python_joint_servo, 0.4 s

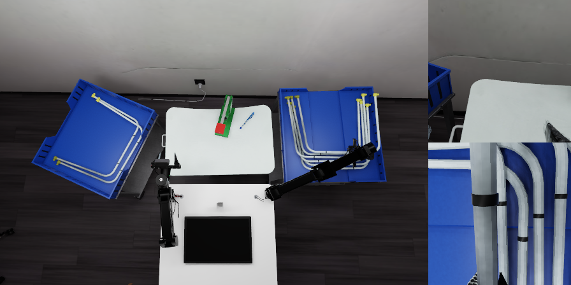R joints -66 152 138 -56 -6 28, 242 -835 86, 19 -28 -94, -98 4 -21, 14. L joints 6 -2 1 -7 9 -4, 244 295 224, 98 -7 -17, -6 -100 6, 88. Camera 6 3 1712, 20 1 -98, -3 -100 -2
right.servo_j([-1.150, 2.655, 2.412, -0.982, -0.100, 0.487])
right.gripper.move(0.014)
left.servo_j([0.098, -0.028, 0.017, -0.116, 0.162, -0.069])
left.gripper.move(0.088)

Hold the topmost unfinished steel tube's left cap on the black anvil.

right.servo_j([-1.155, 2.634, 2.429, -0.993, -0.119, 0.480])
right.gripper.move(0.000)
